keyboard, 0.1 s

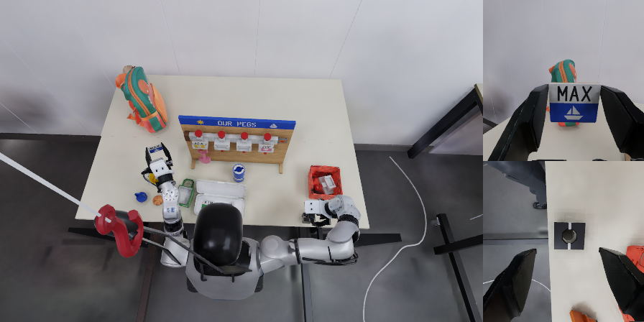R 288 1008 279, -33 94 1, 5 0 100, 60. L -297 811 466, -37 -23 90, 92 0 38, 47. Camera 1069, 1 89 46, 100 -1 0

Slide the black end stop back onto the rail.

R> a3 f8 w1 x1 L> x45
